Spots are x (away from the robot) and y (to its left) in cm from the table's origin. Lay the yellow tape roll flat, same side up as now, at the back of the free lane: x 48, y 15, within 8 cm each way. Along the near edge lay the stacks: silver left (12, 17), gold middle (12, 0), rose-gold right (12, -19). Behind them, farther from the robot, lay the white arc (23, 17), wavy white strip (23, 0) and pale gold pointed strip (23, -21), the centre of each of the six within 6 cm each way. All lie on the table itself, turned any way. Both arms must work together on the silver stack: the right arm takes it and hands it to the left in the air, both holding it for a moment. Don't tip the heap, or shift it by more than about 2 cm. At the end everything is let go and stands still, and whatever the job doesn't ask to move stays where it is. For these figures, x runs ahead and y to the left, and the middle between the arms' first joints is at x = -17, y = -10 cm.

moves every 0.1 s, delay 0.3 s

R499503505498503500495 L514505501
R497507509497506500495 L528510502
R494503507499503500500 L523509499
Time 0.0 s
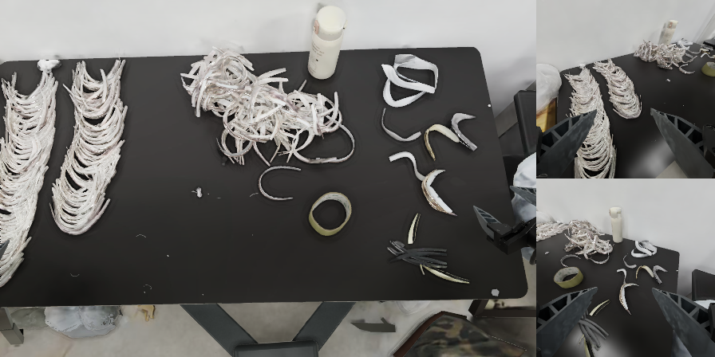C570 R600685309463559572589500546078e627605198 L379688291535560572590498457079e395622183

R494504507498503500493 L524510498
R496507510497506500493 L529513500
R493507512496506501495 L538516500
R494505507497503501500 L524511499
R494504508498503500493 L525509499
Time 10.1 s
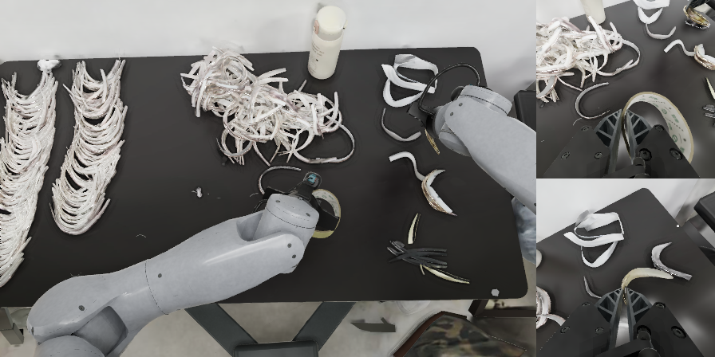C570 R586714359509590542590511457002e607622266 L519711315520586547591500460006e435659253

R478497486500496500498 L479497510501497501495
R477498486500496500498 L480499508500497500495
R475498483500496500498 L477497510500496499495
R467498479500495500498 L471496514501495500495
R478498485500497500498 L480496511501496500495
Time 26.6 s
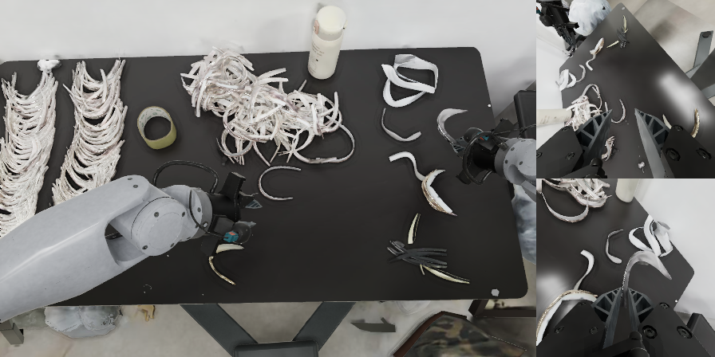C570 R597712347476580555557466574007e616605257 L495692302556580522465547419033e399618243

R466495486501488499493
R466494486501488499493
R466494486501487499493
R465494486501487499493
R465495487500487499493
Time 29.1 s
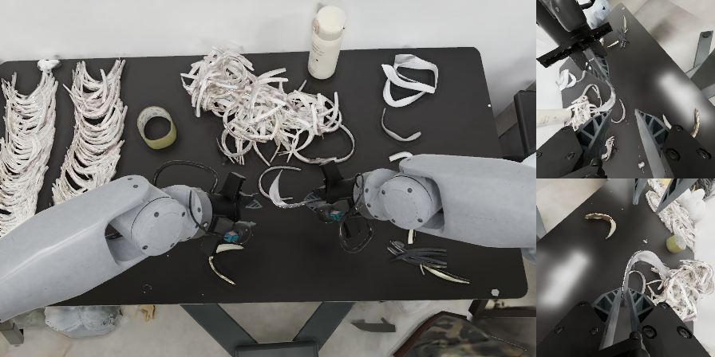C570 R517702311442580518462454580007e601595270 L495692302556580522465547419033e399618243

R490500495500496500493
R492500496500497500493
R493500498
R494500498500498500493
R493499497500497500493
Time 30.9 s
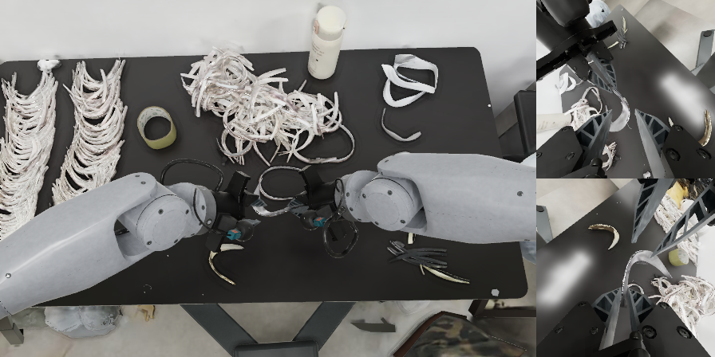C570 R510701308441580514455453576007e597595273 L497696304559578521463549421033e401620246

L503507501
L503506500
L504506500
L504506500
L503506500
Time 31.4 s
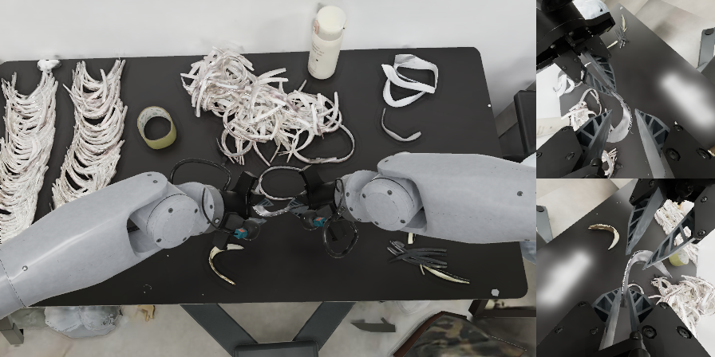C570 R510701308441580514455454576007e597595273 L500699306560578520462550422033e403622249

L503506500
L502504500500500500468
L500502500500500500468
L499501499499500500481
L500500500500499500489
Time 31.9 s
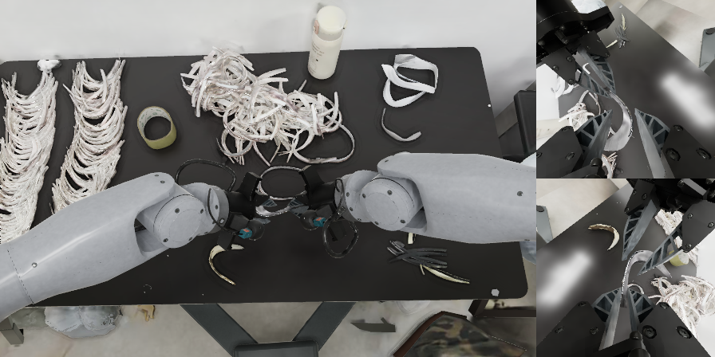C570 R510701308441580514455454576007e597595273 L502701306560578520462550422026e404623250

L500500501500499500489
L500500501500500500489
hold
hold
hold
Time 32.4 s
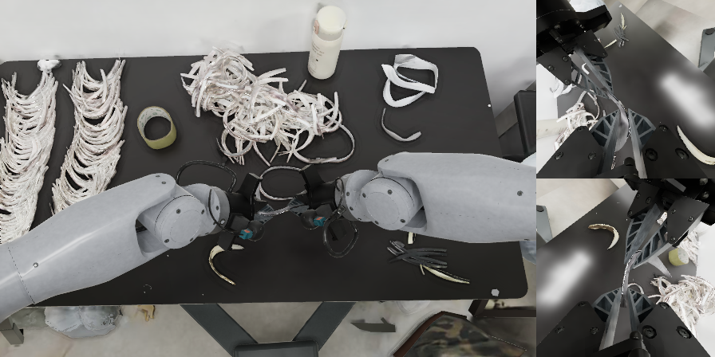C570 R510701308441580514455453576007e597595273 L502702306559578520462549422012e404624250

hold
R499500499500499500523
R499500499500499500524
R500500499500500500518
R502500502
R502500503
R502500503
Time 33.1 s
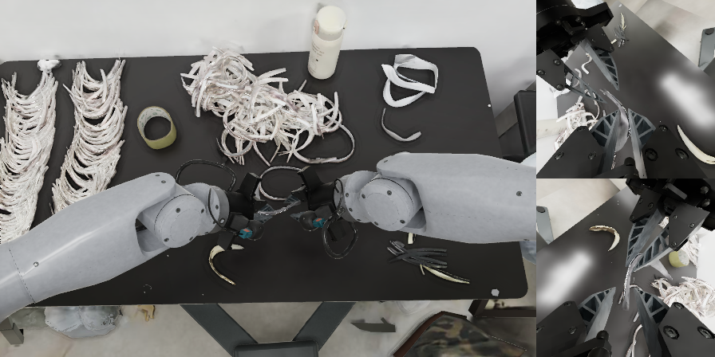C570 R509701307441579513454454576028e597595273 L502702306559578520462549422012e405624250

R502500503
R510490501
R518479500
R527476502500504499500 L490501495498495499490
R531479503499507499500 L480503491496490498490
R526488504498512500500 L469505487494487498490
R519495505497515500500 L465506486493485498490
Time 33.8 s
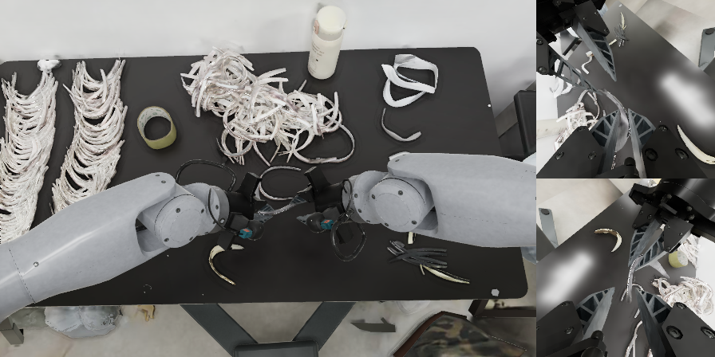C570 R513697305441580512454454576029e600593270 L501702306560578520463549421012e404623249

R512499503497511500500 L473505489495489499490
R513501504497511500500 L473505489495489499490
R516503505497514499500 L469506487494486498490
R513503504498510499500 L474506489495488499490
R513503504497511500505 L474506488494488499490
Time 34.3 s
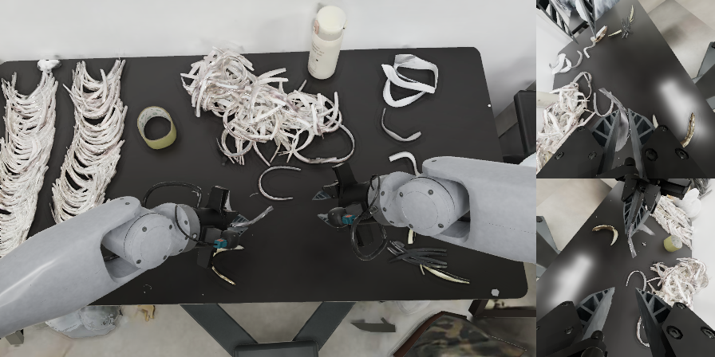C570 R522693306444581518468459586029e609590262 L489704300558578526482543411012e397622238

R517505505496515500505 L470507485493486498490
R513504504497510499500 L475507489495489499490e493499476
R512504503497509499500 L476508487496490498490e494498475
R514505504496512499500 L472506487496488496490
R513504504497511500500 L471507488496488498490
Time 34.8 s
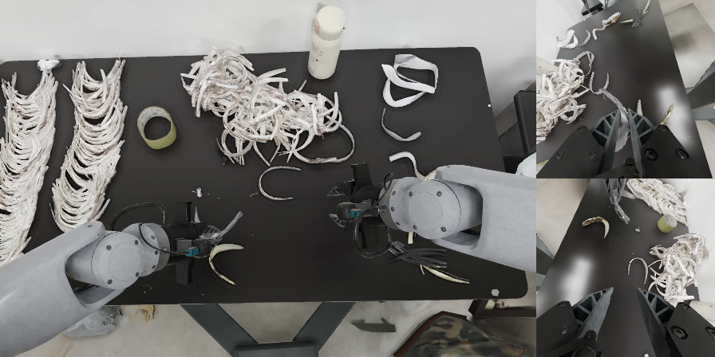C570 R529695307450583525488465593034e612592258 L474707294553579531506533406012e392619224

R513504503497511500500e508508492 L471508488496488497490
R515505503497513499500 L469510485495487495490
R512504503497511500500 L470511486496489497490
R513504503497511500500 L470511486496488497490
R517505505496514499500 L468512484495485496490
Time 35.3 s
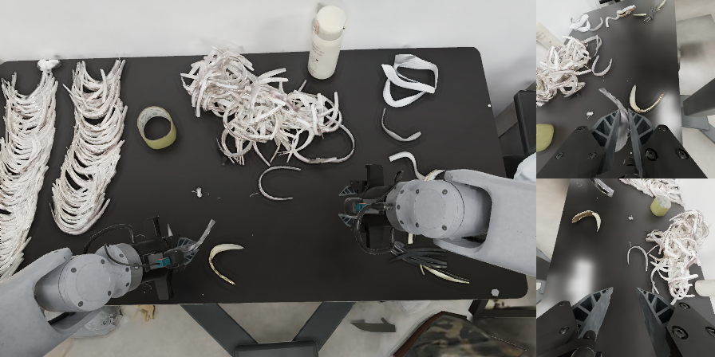C570 R535697308456585529506471596034e615594256 L462709288553576538528526408012e390616213

R513505503497511499500 L473512486495488498490
R514505504497511500505 L475513486495488497490
R518506504496515500505 L472514486495485494490
R522507505495517499500 L470521485495486496490
R522507505495517499500 L475523487496490498490
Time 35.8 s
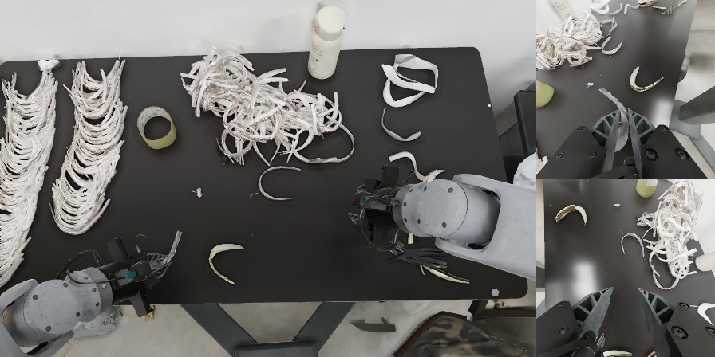C570 R540699309462587531524477594036e617597253 L450713283549575544549519415012e389612205

R523508506495517499500 L485527490498496499490
R524508505495517499500 L491530493
R523507505496517500500 L497525494
R521507504497517502500 L499519495
R520507504497517503500 L500510497499500500514
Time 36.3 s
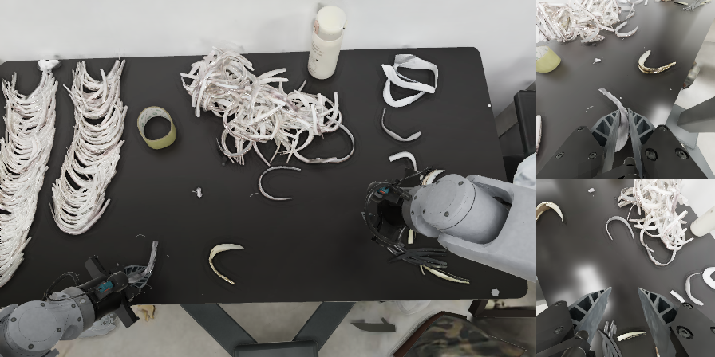C570 R549702310471590532548485586038e619599251 L440722279546574549561513422012e389612204

R520507504497517504500 L500505497499500500506
R519506504498517504500 L500502497499500500512
R520507504497517504500 L499502497499500500506
R520507503497517504500 L499502497499500500505
R521506504498517503500 L499502497
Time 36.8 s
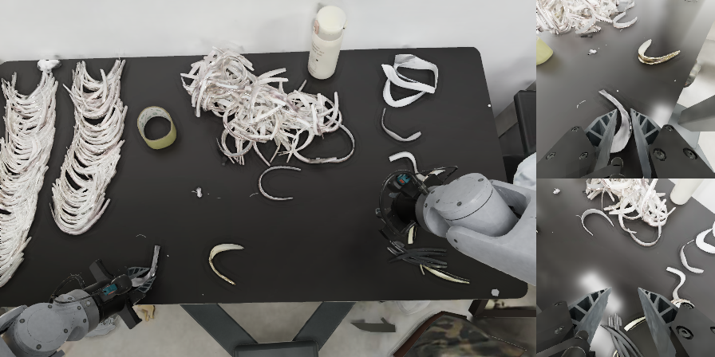C570 R557705312476591534571493570038e622602247 L440728279546575548561513422020e389615208

R520507503498517504500 L495489494
R520507504497517504500 L491477491
R520507503497515503500 L483469495
R518505504498513503500 L479467499501499499500
R516505503499512502500 L478469501
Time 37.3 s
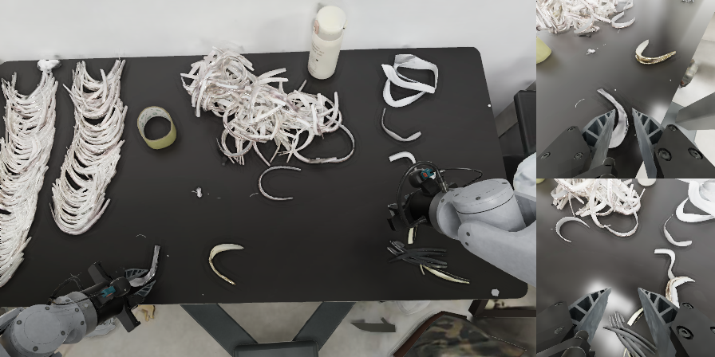C570 R565708313479591536589503546038e624605243 L439726276547575547561511421025e389613206

R516505503499512502500 L475472503501499499500e503479487
R515505501498512503500 L472473506500500498500e503481492
R516505502498511502500 L469479503499500499500
R516505503498511502500 L467481505500499499500
R516505503498512503500 L465482506499499498500
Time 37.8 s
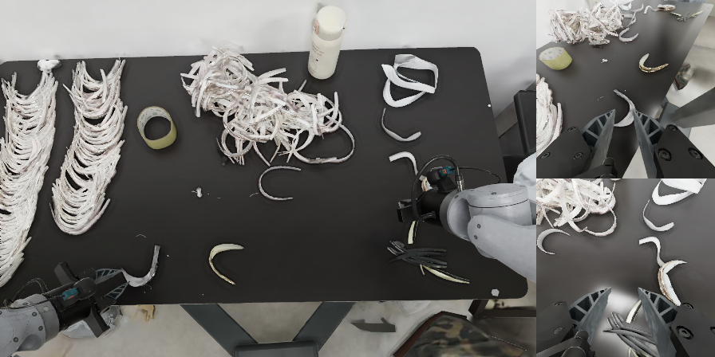C570 R571710314481591537596510525038e625607241 L430711275549574547562509422025e390603196

R516505502498512502500 L465483508
R517505502498512502500 L464486509500499499500
R516504503498511502500 L464489508500499498500
R516504503499510502500 L466491508500499498500
R511503502499507501500 L479494506
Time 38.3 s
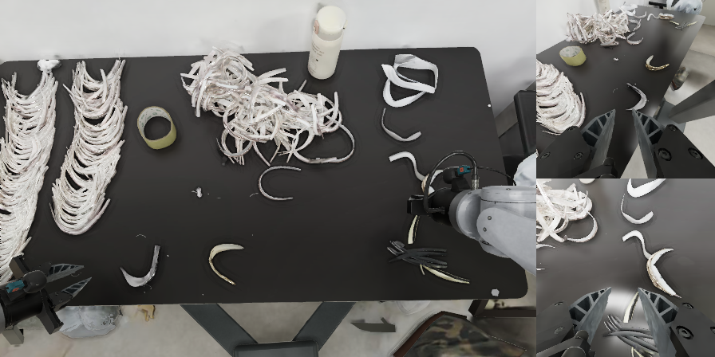C570 R577713315484591537599515506038e625608240 L415703276552573545562504422025e391600194

R510503500499506501500 L483496506
R509503502499506501500 L484497505501500499500
R510503501499506501500 L483497505
R509502501499504500500 L486498504500500499500
R507502501500504500500 L490498504
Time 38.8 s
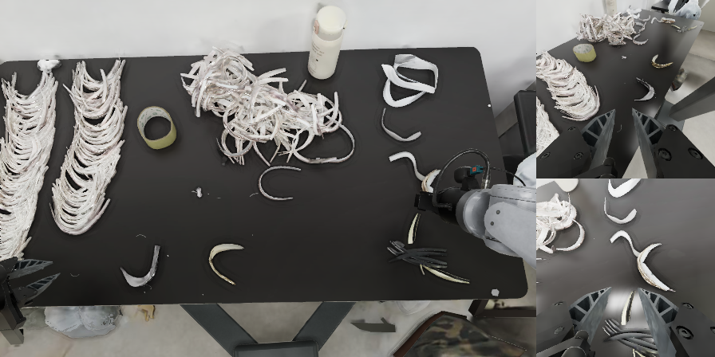C570 R581714316485592537598519492038e625608239 L403700277554572544563501422025e391601195

R507501502500504500500 L491498505
R506502500 L493497504
R506501501499502500500 L494497503
R506501501499503500500 L495497503
R506501501 L494498503
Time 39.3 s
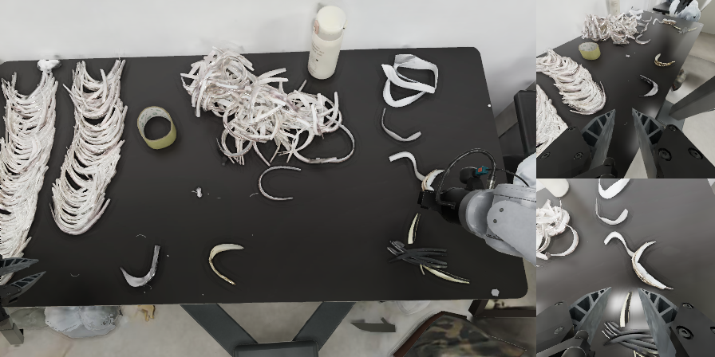C570 R583715316486592537597520486038e625608239 L397700278554571544563500422025e390603197

R506501501500502500500 L494498504500500499500
R505501501 L496498503
R504501501 L499498503
R503501501 L500498502
R503500501 L500498502
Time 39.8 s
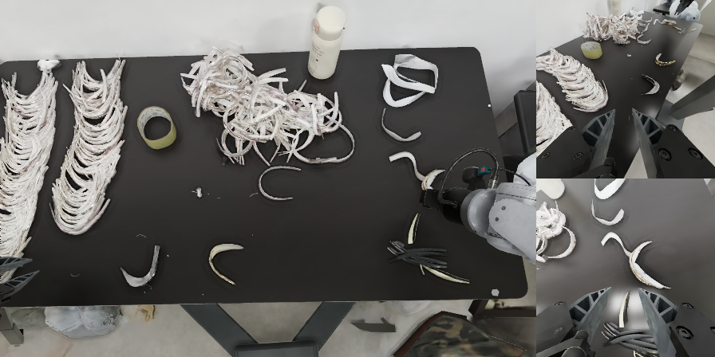C570 R584715316487592537596521483038e625608239 L394700278555571544563499422025e390604198

R503500501 L500498502
R503500501 L500498502
R503500501 L500498502
R503500501 L500498502
hold
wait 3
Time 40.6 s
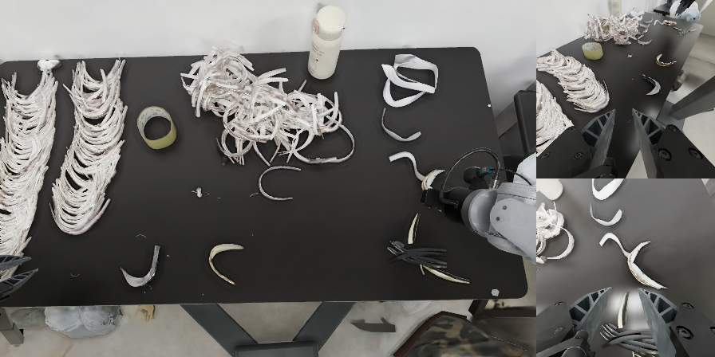C570 R585715316487592537596521482038e625608239 L394699279555571544563500422025e390604198

hold
R502506510
R505512519
R506519525
R506524526
R504525520
R502525512
R500521505
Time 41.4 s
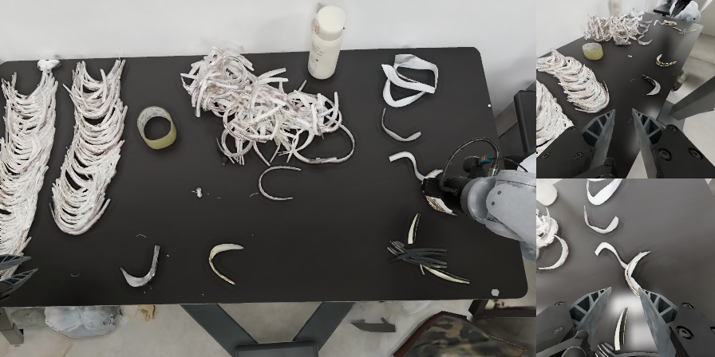C570 R587720325486592538596522481038e622609247 L394699279555571544563500422025e390604198

R500516502
R499509501500499500461
R499504500500500500461
R500501499500500500475
R500501499499500499492
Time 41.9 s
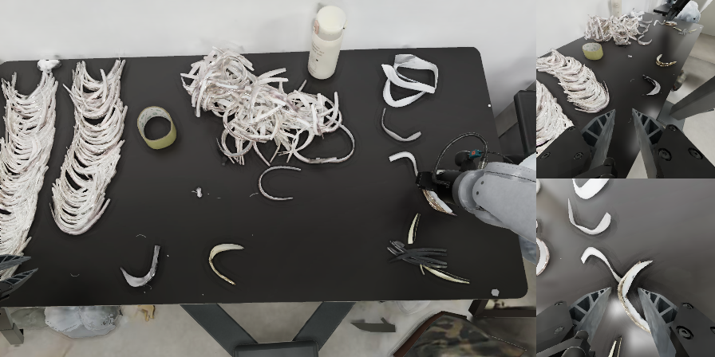C570 R588729330487592537596521482032e616612256 L394699279555571544563500422025e390604198

R500501499499500499493
R499501499500500500493
R500491499
R500481499
R500465501
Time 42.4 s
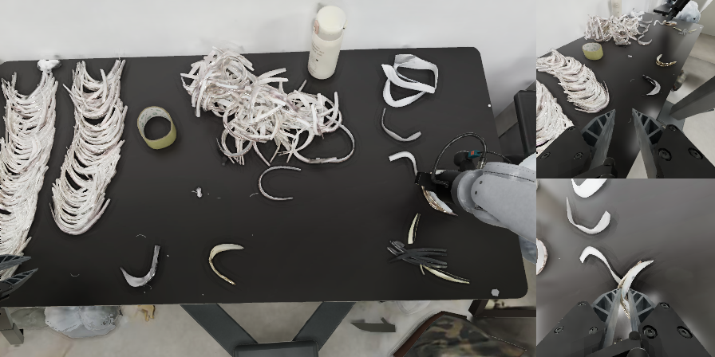C570 R588729330487592537596521482008e616612256 L394699279555571544563500422025e390604198

R500454501
R500468502
R500487503
hold
hold
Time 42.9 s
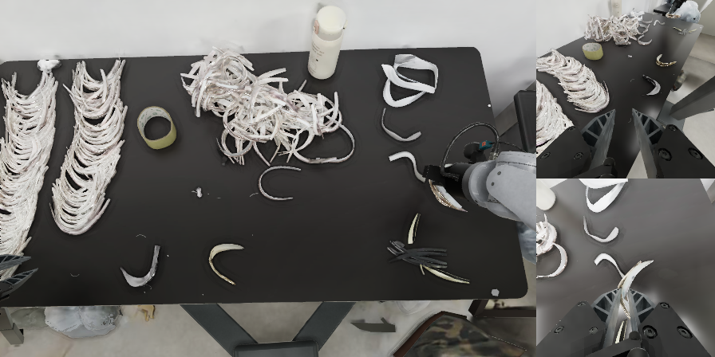C570 R588716330487592537596521482008e620607251 L394699279555571544563500422025e390604198

hold
R487498492500498500493
R474495485500497500493
R478496489
R478495489500498501493
R474494486500497501493
